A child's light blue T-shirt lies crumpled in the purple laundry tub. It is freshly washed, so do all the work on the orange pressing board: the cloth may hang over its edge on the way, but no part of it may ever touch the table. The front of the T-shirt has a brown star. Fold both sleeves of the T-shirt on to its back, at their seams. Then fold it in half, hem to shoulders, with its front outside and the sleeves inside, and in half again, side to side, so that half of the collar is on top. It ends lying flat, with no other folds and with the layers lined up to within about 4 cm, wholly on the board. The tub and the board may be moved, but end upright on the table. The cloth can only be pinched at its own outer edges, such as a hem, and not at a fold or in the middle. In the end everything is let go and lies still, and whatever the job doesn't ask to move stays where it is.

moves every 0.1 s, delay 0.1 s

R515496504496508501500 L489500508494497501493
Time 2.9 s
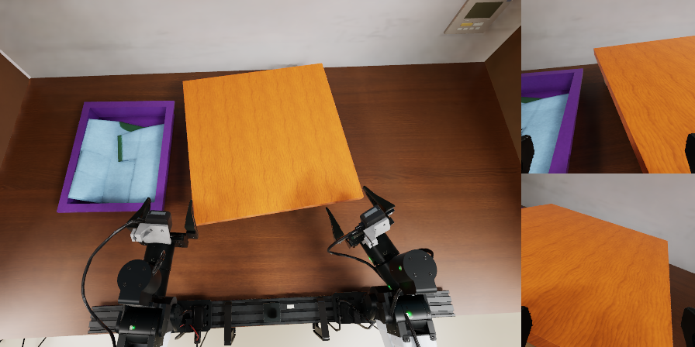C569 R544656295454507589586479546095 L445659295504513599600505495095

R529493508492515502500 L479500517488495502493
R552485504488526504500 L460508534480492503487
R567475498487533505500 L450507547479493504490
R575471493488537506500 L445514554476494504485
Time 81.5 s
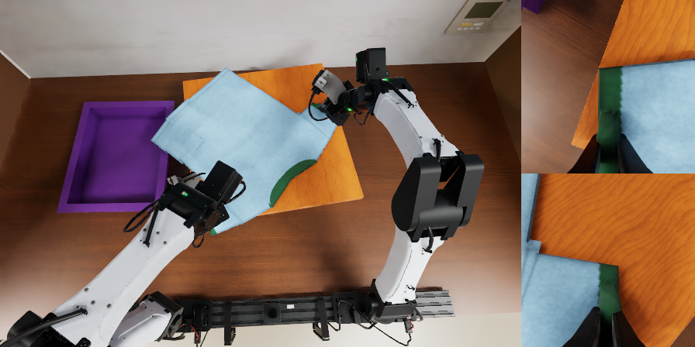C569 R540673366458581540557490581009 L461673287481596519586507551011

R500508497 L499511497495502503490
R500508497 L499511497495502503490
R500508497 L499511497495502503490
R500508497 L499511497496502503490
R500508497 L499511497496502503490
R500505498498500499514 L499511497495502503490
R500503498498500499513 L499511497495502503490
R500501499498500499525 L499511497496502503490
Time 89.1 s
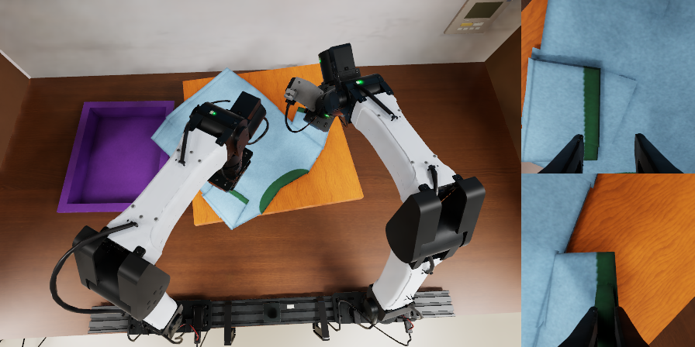C569 R527658352484587546546466582012 L478660308493600506551499586033

R489499468511522495500 L503466516509510496500
R493510473514521495500 L496467527511517493500
R501512478513518495500 L487476537511528493500
R507514482509515494500 L481484543511534493500
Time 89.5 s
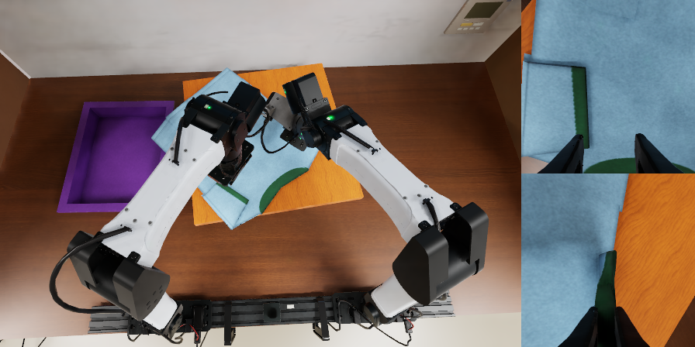C569 R518663342494582557553455571012 L477654313498599513559491580033

R513501493508512496514 L480491548512542494500
R514488499508510498507 L481497550512547495500
R513482501507508500516 L482503552513550498500
R510481501506506501512 L483509554514551500500
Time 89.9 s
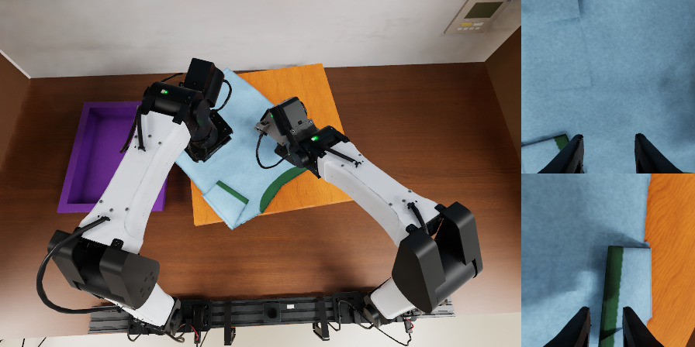C569 R519667341501581559556451567026 L467654329510597524582479554033

R508467492506505501507 L483511553516552502500
R508453483505505501500 L482509554519552503500
R522448472503508506500 L482508555522551505500
R533449470502512512500 L482507556524551507500
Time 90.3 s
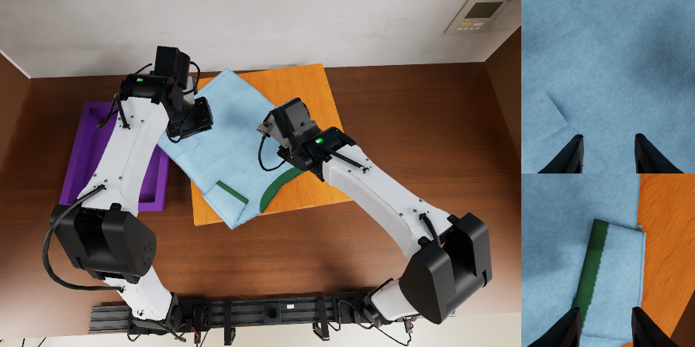C569 R521662335503582557556451567033 L459659344519593531596475516033

R549456466501517517500 L482508555526550509500
R559471462497519520500 L481507555527549511500
R564485459495520523500 L482506552527546513500
R564490458495520525500 L484505550528543513500
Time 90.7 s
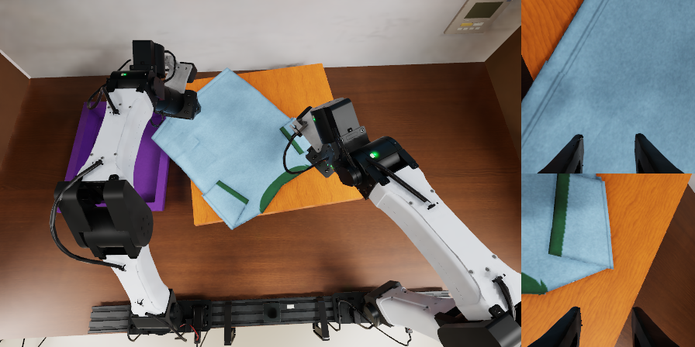C569 R540648322501582557575462554033 L449665363528586543593487464033

R563492457497519526500 L490502539524536511500
R560491457499518527500 L494500529519529509500
R553493459501515526500 L499496519513520506500
R547494462504511525500 L502493514510513503500
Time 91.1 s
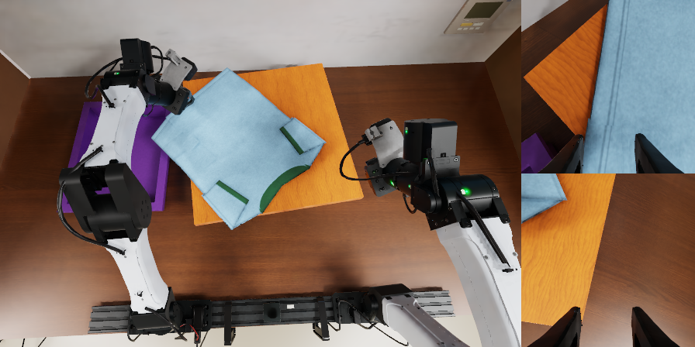C569 R566644308497582557594484529033 L445668372533581549580504440033

R530496471505505520500 L503492511508508501500
R516496480505500515500 L502493510506506500500
R501497490504496510500 L502495508505505499500
R496499495502495506500 L502495508504504499500
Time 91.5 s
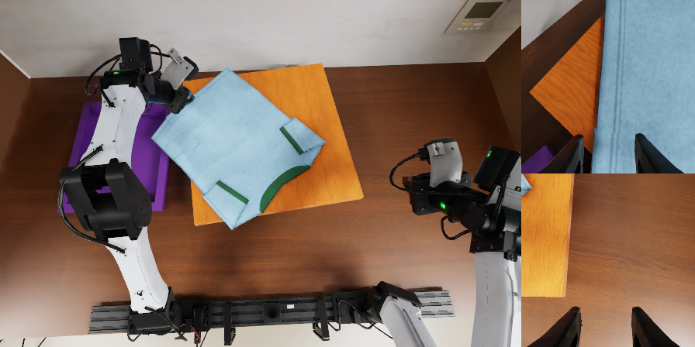C569 R577643301490579561598498518033 L446667373534580550577507436033

R493500497501495504500 L501496506503503499500
R495500497501497502500 L500498505
R497500497 L500500503
R498501497 L500500501
